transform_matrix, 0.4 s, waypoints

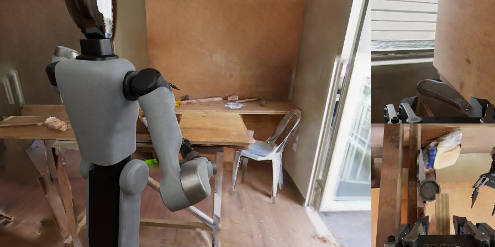R 331 -139 42, 71 70 0, 1 0 100, 32. L 622 39 193, 57 -73 -38, -20 32 -93, 71. Camera -651 -678 572, 83 43 -36, 46 -89 -1
right matrix: -0.702 0.006 0.712 0.331 0.712 -0.004 0.702 -0.139 0.007 1.000 -0.001 0.042; gripper: 0.032
left matrix: -0.795 -0.204 0.571 0.622 -0.605 0.317 -0.730 0.039 -0.032 -0.926 -0.375 0.193; gripper: 0.071

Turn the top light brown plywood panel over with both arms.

right matrix: -0.707 0.005 0.708 0.340 0.708 -0.002 0.707 -0.130 0.005 1.000 -0.002 0.044; gripper: 0.022
left matrix: -0.795 -0.205 0.571 0.622 -0.606 0.317 -0.730 0.039 -0.031 -0.926 -0.376 0.193; gripper: 0.070
